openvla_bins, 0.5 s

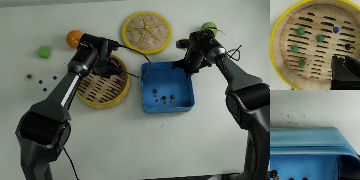R 213 -66 909, 2 43 90, 100 -5 0, 3. L -106 -57 831, 3 29 96, 94 30 -12, 15. Camera 855, -1 -35 -94

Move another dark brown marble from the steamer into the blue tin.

128 128 128 128 128 128 0 169 136 118 135 133 123 23
